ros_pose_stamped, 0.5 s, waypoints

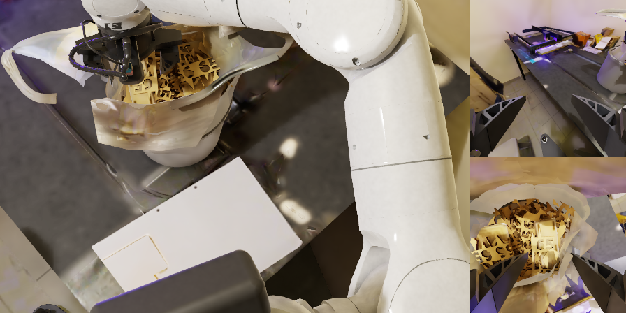R 499 -47 229, 0 1 -100, 21 98 1, 74. L 361 315 213, 80 -19 -57, -24 -97 -2, 90. Camera 0 -6 1106, 33 -14 -93, -35 -94 2
right_pose: {position: {x: 0.4991, y: -0.0470, z: 0.2288}, orientation: {x: -0.107, y: -0.994, z: -0.005, w: 0.000}}
right_gripper: {position: 0.0744}
left_pose: {position: {x: 0.3614, y: 0.3150, z: 0.2132}, orientation: {x: 0.880, y: -0.113, z: 0.459, w: 0.047}}
left_gripper: {position: 0.0898}

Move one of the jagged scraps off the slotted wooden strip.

right_pose: {position: {x: 0.4988, y: -0.0477, z: 0.2184}, orientation: {x: -0.108, y: -0.994, z: -0.003, w: -0.001}}
right_gripper: {position: 0.0738}
